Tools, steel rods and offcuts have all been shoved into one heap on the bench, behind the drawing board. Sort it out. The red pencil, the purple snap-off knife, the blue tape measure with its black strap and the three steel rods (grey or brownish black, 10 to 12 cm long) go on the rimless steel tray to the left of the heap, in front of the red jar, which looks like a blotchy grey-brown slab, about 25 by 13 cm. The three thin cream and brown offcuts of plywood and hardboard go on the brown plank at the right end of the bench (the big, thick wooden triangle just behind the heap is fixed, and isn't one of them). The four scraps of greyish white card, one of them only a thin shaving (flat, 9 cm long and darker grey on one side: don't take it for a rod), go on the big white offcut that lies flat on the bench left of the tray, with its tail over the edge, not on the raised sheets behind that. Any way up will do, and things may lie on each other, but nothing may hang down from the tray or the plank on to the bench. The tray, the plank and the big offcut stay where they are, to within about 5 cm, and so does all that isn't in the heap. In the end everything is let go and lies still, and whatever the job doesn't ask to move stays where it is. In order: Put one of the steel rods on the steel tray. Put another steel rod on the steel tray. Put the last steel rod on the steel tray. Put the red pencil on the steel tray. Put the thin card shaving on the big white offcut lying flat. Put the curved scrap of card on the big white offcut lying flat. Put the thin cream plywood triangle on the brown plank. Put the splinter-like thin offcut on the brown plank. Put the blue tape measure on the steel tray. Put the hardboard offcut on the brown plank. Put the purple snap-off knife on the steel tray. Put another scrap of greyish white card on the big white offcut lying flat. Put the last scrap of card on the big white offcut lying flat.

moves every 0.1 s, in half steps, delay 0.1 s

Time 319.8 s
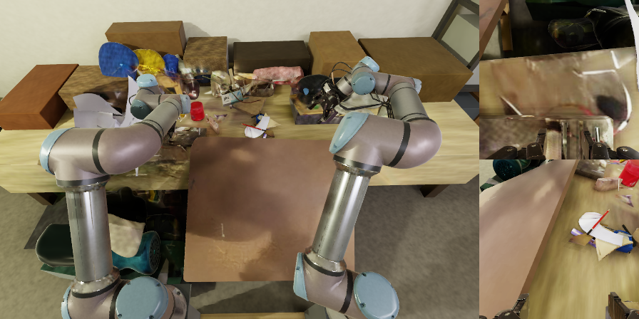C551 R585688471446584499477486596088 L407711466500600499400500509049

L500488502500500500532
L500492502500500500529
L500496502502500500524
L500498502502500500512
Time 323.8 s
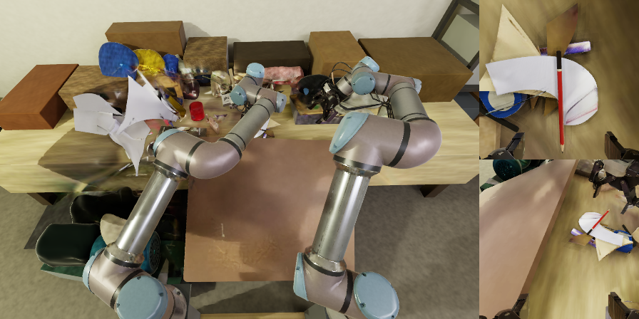C551 R585688471446584499477486596088 L511711492490599512454506412088

L523506497502494500500
L512504500
L506504499
L502504500
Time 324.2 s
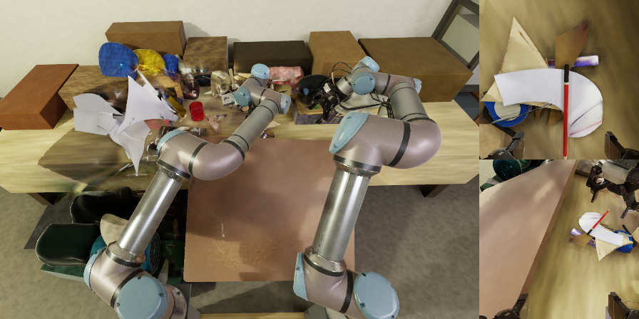C551 R585688471446584499477486596088 L515712491490599513457507410088

L502504500
L500504500
L500504500
L500504500
L500504500
L500504500
L500504500
L500504500
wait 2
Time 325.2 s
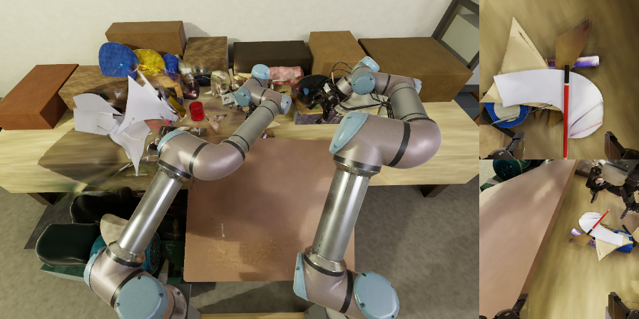C551 R585688471446584499477486596088 L515712491489599513457507410088

hold
hold
L500504500495500495460
L500508498491500493460
L500514498485500490460
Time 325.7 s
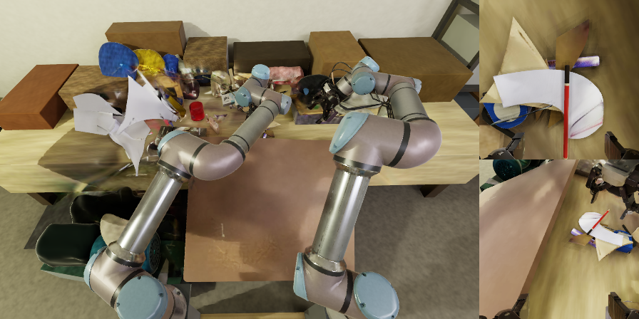C551 R585688471446584499477486596088 L516712491490599512457507410088

L496518499484500488490
L496520497482500487460
L496520497482502485460
L496526497485502490470
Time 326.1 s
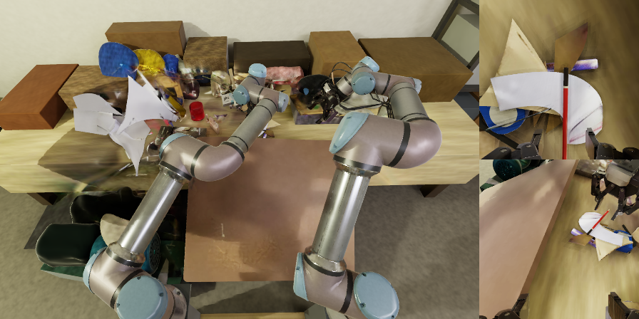C551 R585688471446584499477486596088 L516714491494600506457503410049

L496532499491502493473
L496534499495500495478
L498532500498500498489
L498528502
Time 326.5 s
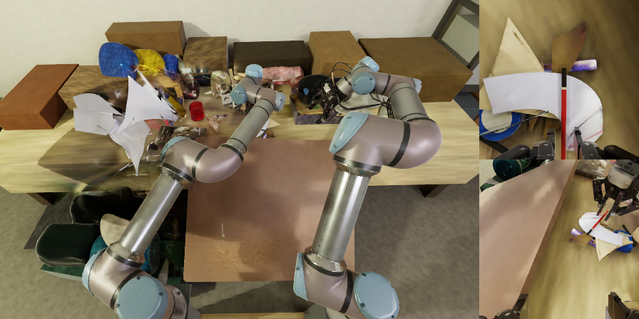C551 R585688471446584499477486596088 L515717491498600501457500410021

L498524500
L498516502
L498510500
hold
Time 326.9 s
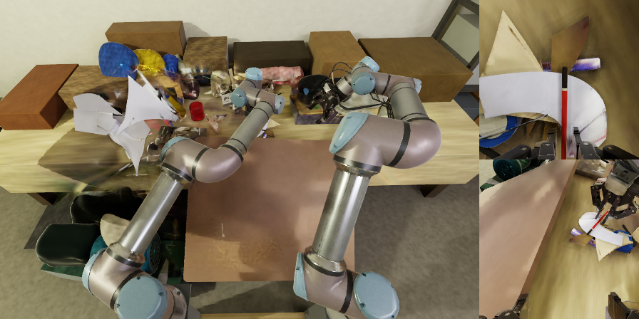C551 R585688471446584499477486596088 L515721491498600501457500410020

hold
L498496502500500500480
L498496502500500500480
L498494502500500500480
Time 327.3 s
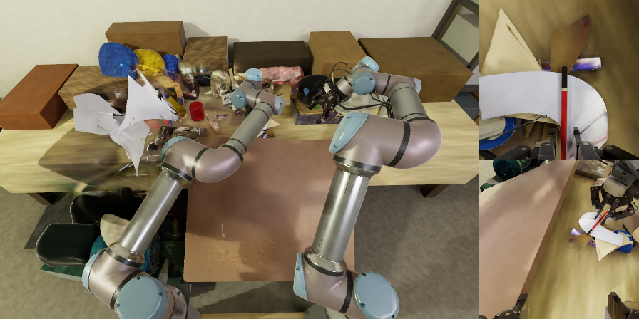C551 R585688471446584499477486596088 L515722491498600501457500410020

L498496502
L498500500500500500489
L498502500500500500495
L500502500500500500495
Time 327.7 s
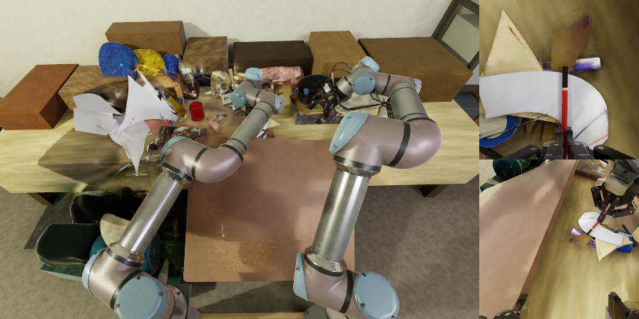C551 R585688471446584499477486596088 L515721491498600501457500410005

L500500500500500500495
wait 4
L498488500
L498476500
L498466498
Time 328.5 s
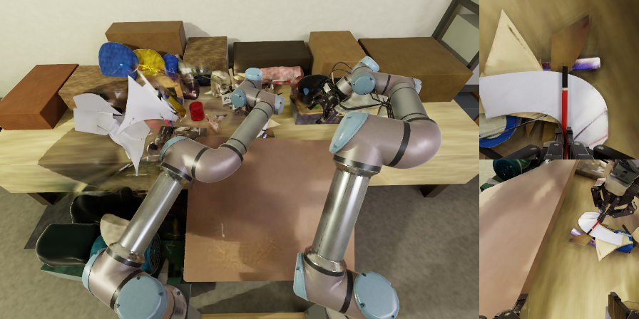C551 R585688471446584499477486596088 L515721491498600501457500410005

L498456498
L498464498
L498458498
L499456496
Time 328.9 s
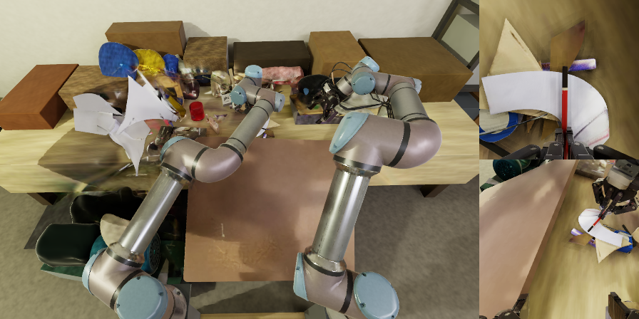C551 R585688471446584499477486596088 L515718490498600500457500410005

L497452495
L497448494
L499458496
L498468498
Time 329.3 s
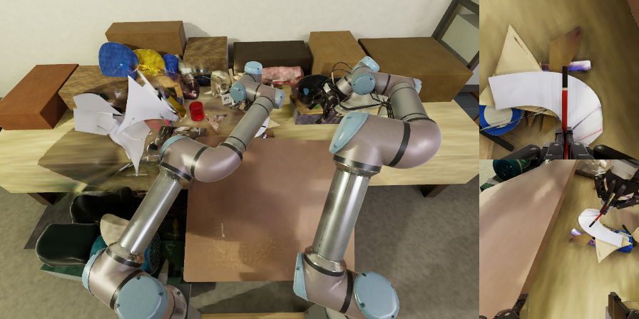C551 R585688471446584499477486596088 L515713490498600500457500410005

L500480498
L500486500
L500490500
L500492500
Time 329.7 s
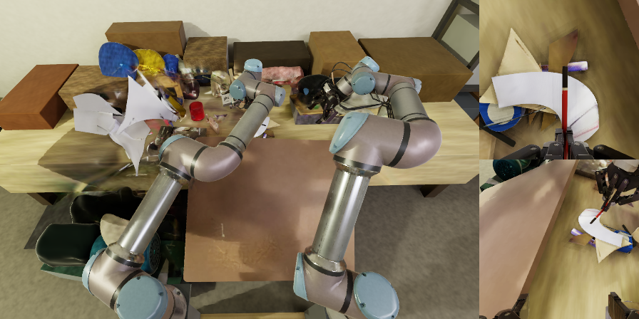C551 R585688471446584499477486596088 L515710489498600500457500410005

L500494500
L502494500
L500496500
hold
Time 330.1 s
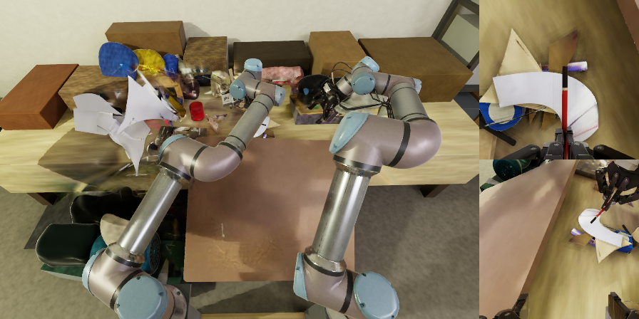C551 R585688471446584499477486596088 L515710489498600501457500410005

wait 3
L498496502
L487496504500504500495
L471496508500510500495
L450496513500518500495
L429496517498526500495
L409496518498534500495
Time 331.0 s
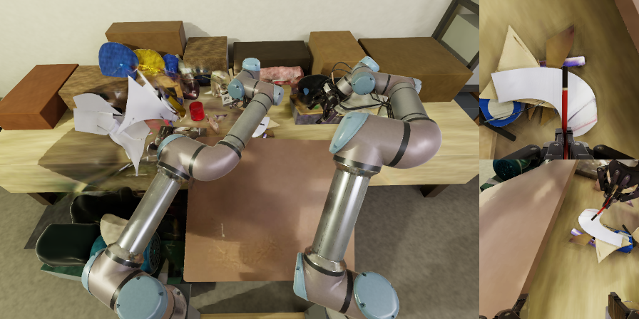C551 R585688471446584499477486596088 L512709490498600501454500411005

L388496519498542500495
L370496519498548500495
L354496516500554500495
L339496512500558500495
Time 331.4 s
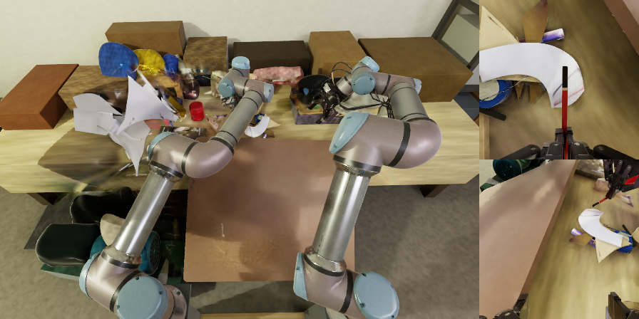C551 R585688471446584499477486596088 L501709492498600500442499419005

L329496507500562500495
L320496500498566500495
L313496493498568500495
L310496484498568500495
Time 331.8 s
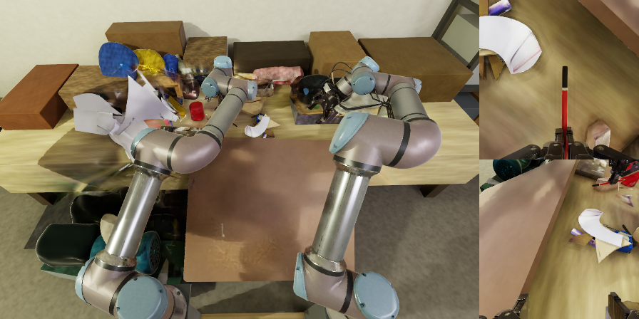C551 R585688471446584499477486596088 L479708493499600501422499438005

L311498476498568498495
L315500469498568498495
L320500461498566498495
L328502456500564500495
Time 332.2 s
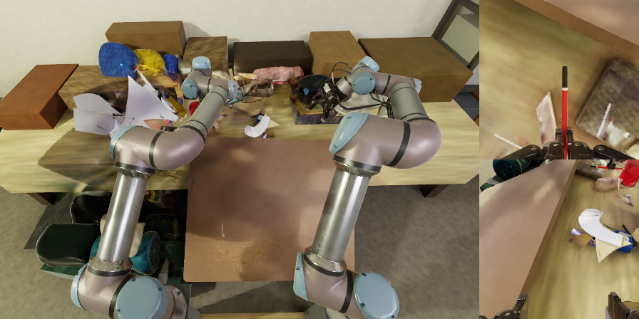C551 R585688471446584499477486596088 L457708491499600500407499462005

L339502454500560500495
L351502451500556500495
L365502451500552500495
L381502453500546500495
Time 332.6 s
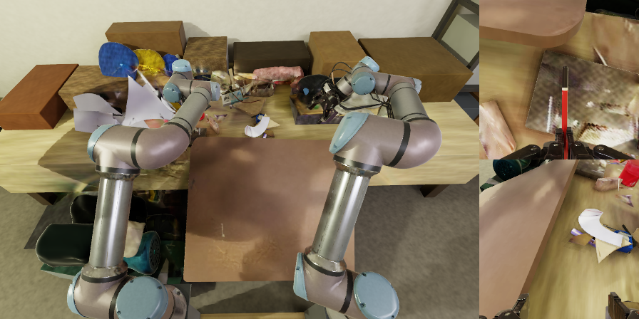C551 R585688471446584499477486596088 L437708486499600500401499487005

L401502458500538500495
L420502465500530500495
L443502474500522500495
L462502483500514500495
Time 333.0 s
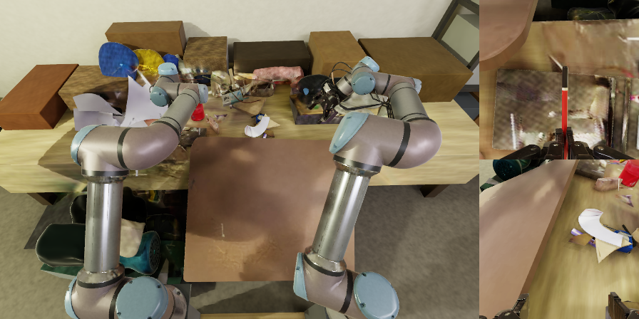C551 R585688471446584499477486596088 L426708481500600500400500503005

L479502489500508500495
L489502494
L494502497
hold
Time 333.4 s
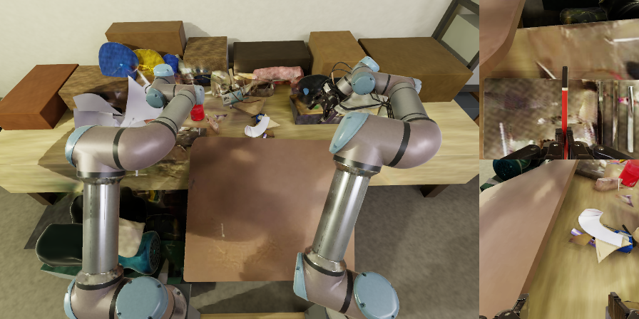C551 R585688471446584499477486596088 L422708479500600500400500508005

hold
L498512500
L498524500
L500536500
L500544500
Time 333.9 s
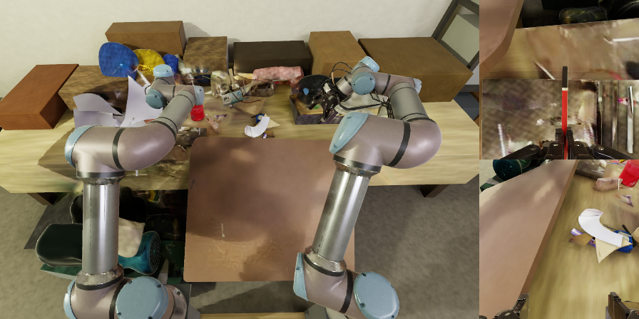C551 R585688471446584499477486596088 L421709479500600501400500509005

L500552500
L500552500
L500546500
L500540500
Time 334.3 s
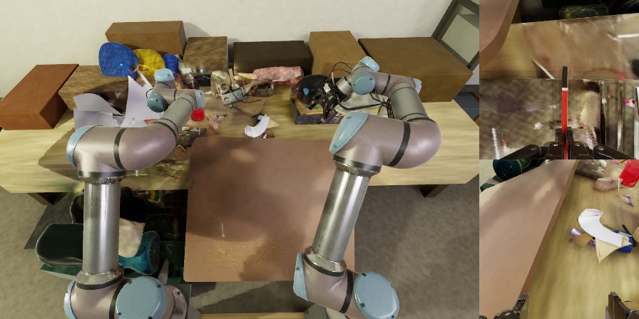C551 R585688471446584499477486596088 L421714479500600501400500509005

L500536500
L500528500
L500524498
L500518498498500500514
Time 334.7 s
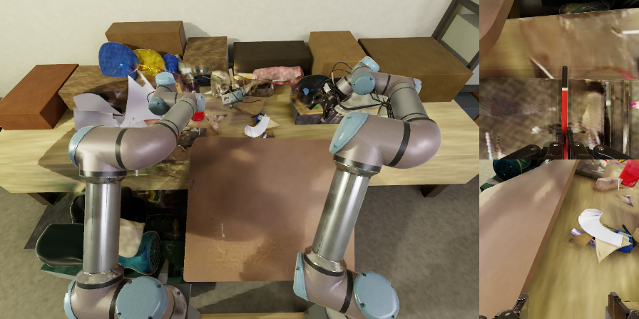C551 R585688471446584499477486596088 L421718479500600501400500509005

L500512498498500500511
L500510500498500500511
L502508500498500500511
L502506500498500500506
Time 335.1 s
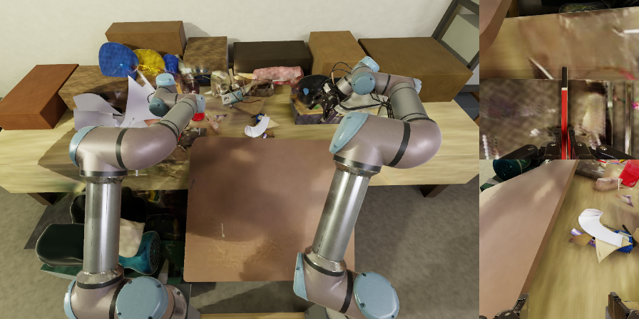C551 R585688471446584499477486596088 L421719479500600500400500509014

L502504500
hold
hold
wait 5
L500488502
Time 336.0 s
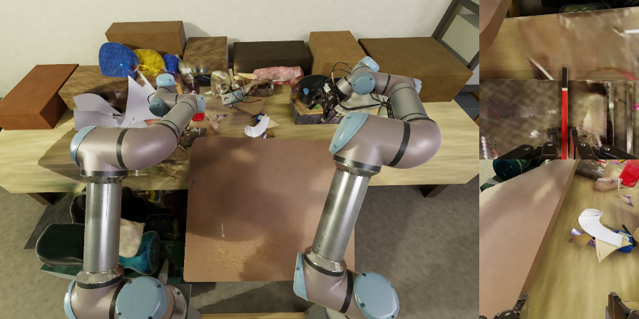C551 R585688471446584499477486596088 L421720479500600499400500509016

L500476500
L500464500
L500454500502500500540
L500446502502500500540
L500446502502500500540
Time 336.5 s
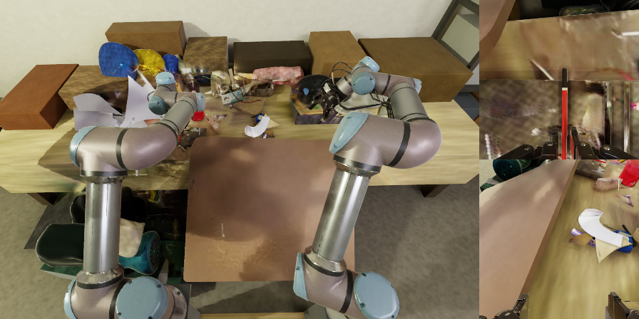C551 R585688471446584499477486596088 L421717479500600499400500509016

L500458502502500500540
L500468500502500500540
L500478500502500500540
L500486500500500500535
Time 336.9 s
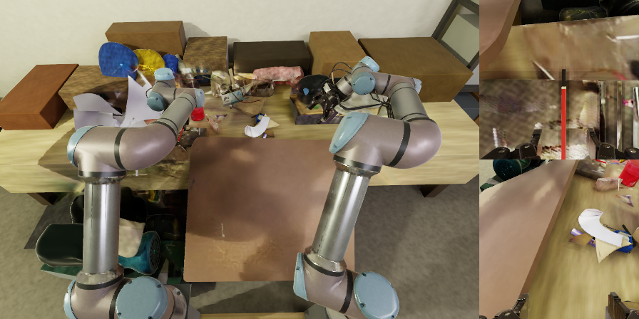C551 R585688471446584499477486596088 L421712479500600499400500509054

L500490500500500500532
L500492500500500500527
L500494500500500500516
L500494500
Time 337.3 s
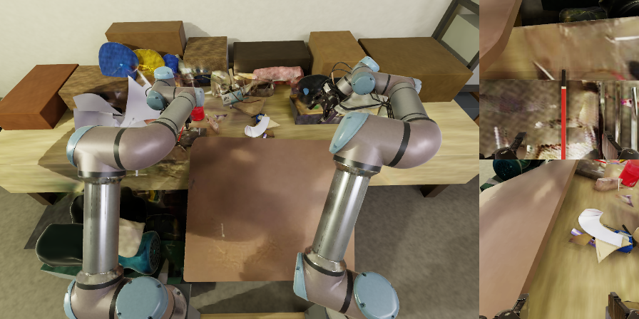C551 R585688471446584499477486596088 L421711479500600499400500509086

L500496500
L500496500
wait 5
L524496519504500501500
L592496565514502500500
L695496622527502498500
L682502612524502499500
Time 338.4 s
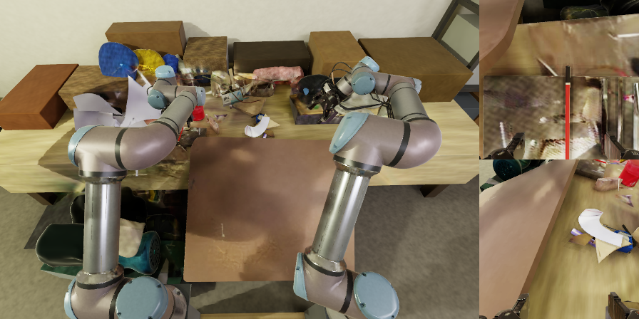C551 R585688471446584499477486596088 L425710482500600502400500509088

L779500645533504494500
L721502609525502495500
L814498624534504490500
L748500591527504492500
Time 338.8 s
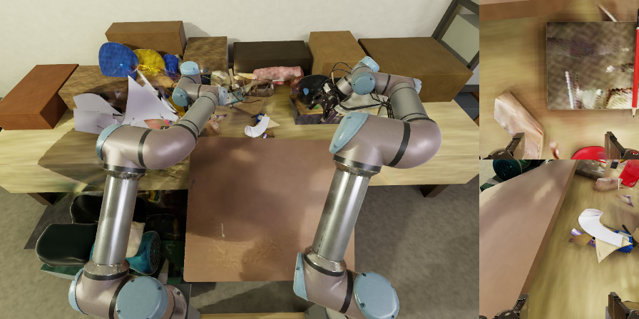C551 R585688471446584499477486596088 L452710497501599514401500510087

L831496590534504487500
L758498562526504487500
L814496551530504484500
L738498533522502487500
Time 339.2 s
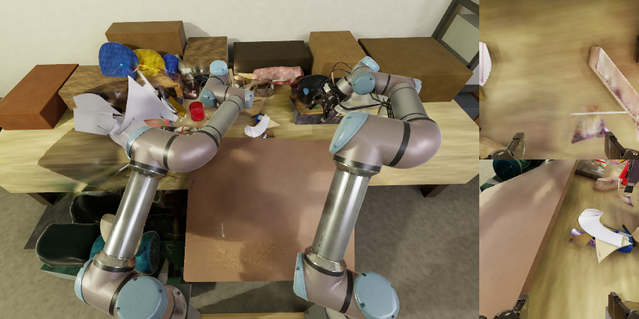C551 R585688471446584499477486596088 L487709508506596526401503512087

L758498521522502485500
L721498510518502484500
L663500504514502488500
L607502501509502493500
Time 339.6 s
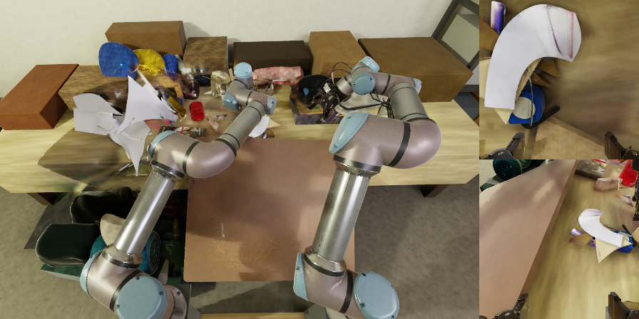C551 R585688471446584499477486596088 L517708512512593535401508514087

L559504498505500497500
L528504500
L514506500
L506506501
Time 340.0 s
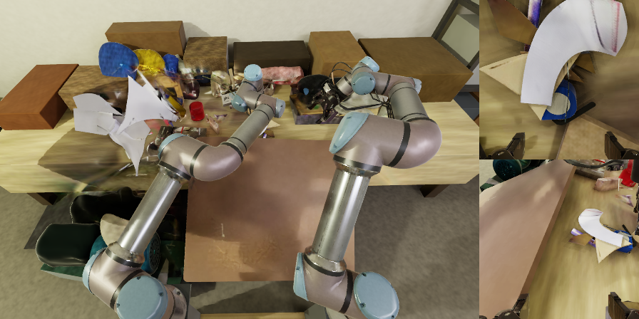C551 R585688471446584499477486596088 L527708512515591538402510514087

L502506500
L500506500
L500506500
L500506498
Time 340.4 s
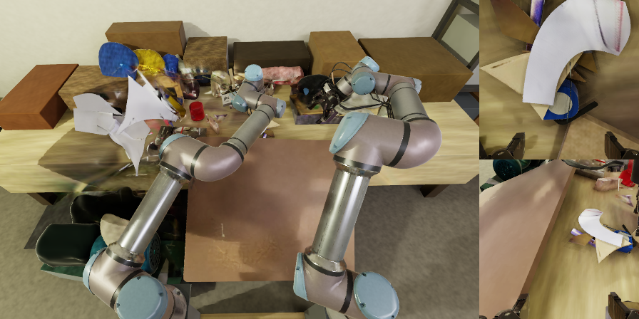C551 R585688471446584499477486596088 L527708512515591538401510514087

L500504498
hold
hold
hold
hold
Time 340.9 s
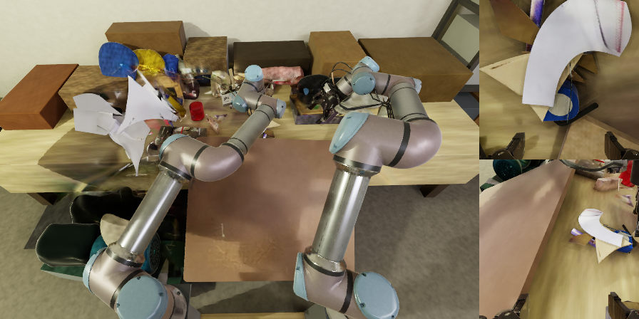C551 R585688471446584499477486596088 L527709512514592538401510514087

hold
hold
L500496502
hold
